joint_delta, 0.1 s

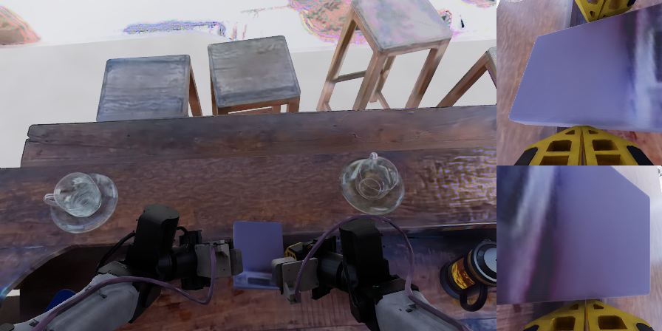R joints 19 90 30 11 -32 -82, 287 -48 189, 36 68 -64, 79 15 60, 0. L joints -14 83 26 7 36 59, 275 73 201, 37 -69 -62, -92 -20 -33, 0. Camera 54 11 956, 48 5 -87, 10 -100 0

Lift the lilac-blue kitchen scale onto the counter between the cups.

R535561584532485533500 L546578586469587577500
